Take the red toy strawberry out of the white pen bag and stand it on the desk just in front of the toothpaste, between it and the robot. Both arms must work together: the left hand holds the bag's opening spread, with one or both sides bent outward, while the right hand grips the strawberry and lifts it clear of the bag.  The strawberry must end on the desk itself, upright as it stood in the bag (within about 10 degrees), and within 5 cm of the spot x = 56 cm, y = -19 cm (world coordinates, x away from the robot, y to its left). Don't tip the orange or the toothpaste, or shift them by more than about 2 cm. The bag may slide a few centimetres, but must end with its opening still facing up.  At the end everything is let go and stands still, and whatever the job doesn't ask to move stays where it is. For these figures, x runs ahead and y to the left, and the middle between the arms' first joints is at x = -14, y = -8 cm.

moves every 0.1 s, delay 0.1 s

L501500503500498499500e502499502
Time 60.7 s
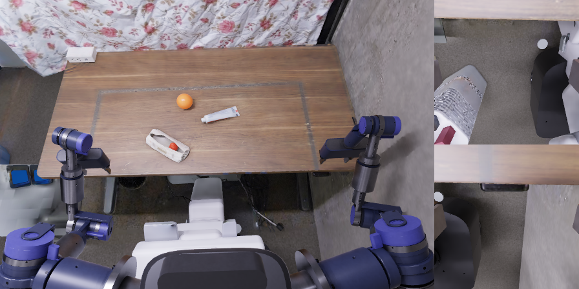C564 R610777367502600504600498504090e620763309 L370777358498600500600501504090e368764303

R501499502 L505503512499494498500e505497507
R501499502 L511504522498488497500e511494515
L517505532497483495500e517491522
L523505540496479493500e522487528
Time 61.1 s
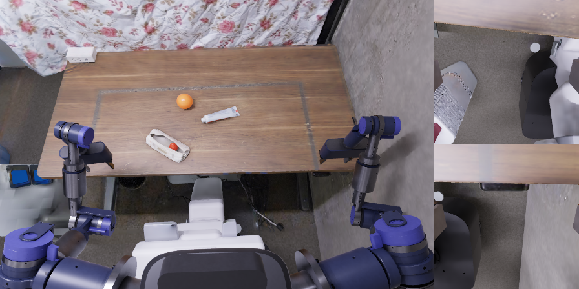C564 R610777367502600504600498504090e620763309 L374778366504600498598497521090e372761309

L530504545495477492500e525483532
L536503547493476491500e527479534
L541502546491476491500e529475535
L546499543490476492500e530472534
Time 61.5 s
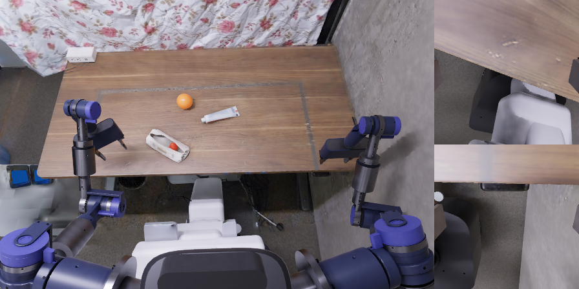C564 R610777367502600504600498504090e620763309 L388779385518598491583490555090e382752322

L549497539490478493500e529470531
L551495535490480494500e528469529
L550494529489483495500e525469526
L546493522490486496500e522471522
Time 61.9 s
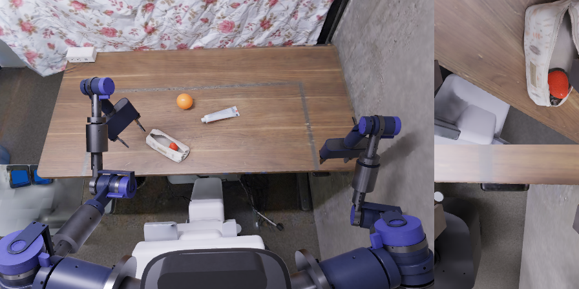C564 R610777367502600504600498504090e620763309 L409778400531594483561494579090e393741334

L539492516492489497500e518475516
L530494510494493498500e513481512
L517497506496496499500e507489507
L506500503e502496503
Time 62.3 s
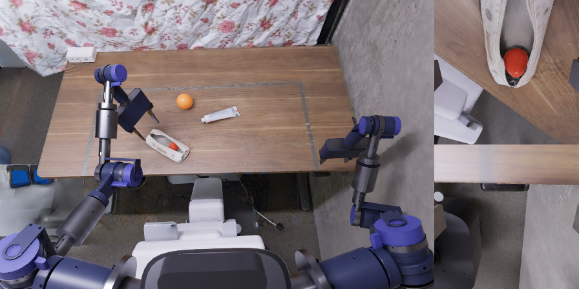C564 R610777367502600504600498504090e620763309 L422775405537591479551500586090e399733340

hold
L499502500
L499502500
L499503500
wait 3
R497501502e498500501
R488505509500502502500e492501503
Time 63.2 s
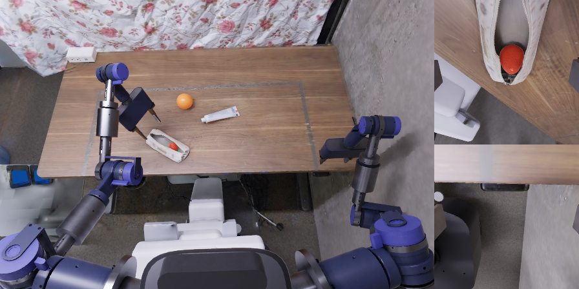C564 R610777368502600504600498504090e618763309 L422775405537590479550500586090e399732341

R475509517501504503500e483501506
R461511525502506505500e475501508
R448513531502507506500e468499511
R436515535501508507500e462497514
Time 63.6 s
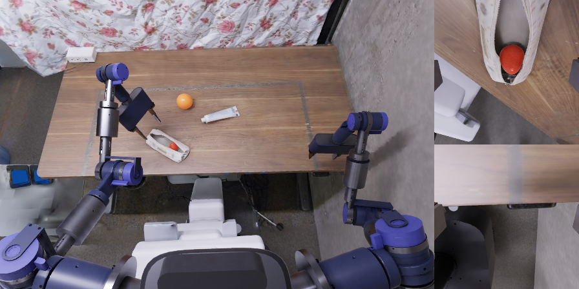C564 R594781377496600506600504494090e609763312 L422775405537590479550500586090e399732341

R424515537501509507500e456495515
R412512537502509507500e451492514
R403510534502510508500e449490513
R394506530502510508500e446486512
